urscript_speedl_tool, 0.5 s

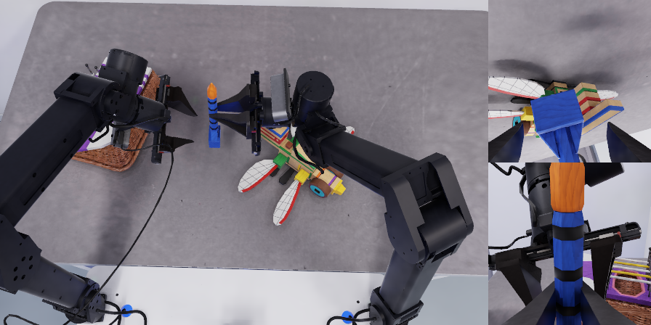R -53 595 360, -100 -2 -1, -1 0 100, 16. L -108 658 360, 62 77 16, 7 -26 96, 53. Camera 824, 0 92 39, 100 0 0

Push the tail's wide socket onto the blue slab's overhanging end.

speedl(in_tool([0.000, 0.000, 0.000, 0.00, 0.00, 0.00]), a=5) # right
rq_move(255) # right
speedl(in_tool([0.014, 0.005, 0.031, 0.22, -0.18, -0.40]), a=5) # left
rq_move(98) # left
